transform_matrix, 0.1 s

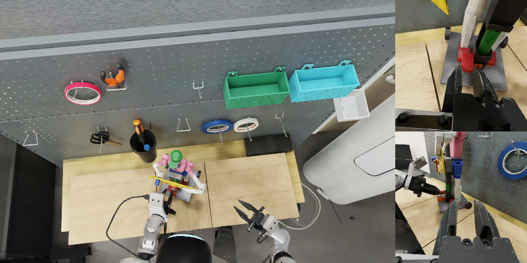R 223 -147 199, 55 83 6, 83 -55 -2, 21. L 266 108 91, 86 -18 -48, -22 -98 -2, 17. Camera 75 -10 1257, 36 2 -93, 8 -100 1
right matrix: -0.017 0.835 0.550 0.223 -0.065 -0.550 0.833 -0.147 0.998 -0.022 0.064 0.199; gripper: 0.021
left matrix: 0.462 -0.218 0.860 0.266 -0.121 -0.976 -0.183 0.108 0.879 -0.020 -0.477 0.091; gripper: 0.017

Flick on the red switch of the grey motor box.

right matrix: -0.016 0.835 0.550 0.222 -0.066 -0.549 0.833 -0.147 0.998 -0.023 0.064 0.199
left matrix: 0.465 -0.217 0.858 0.266 -0.120 -0.976 -0.182 0.108 0.877 -0.019 -0.480 0.100; gripper: 0.000
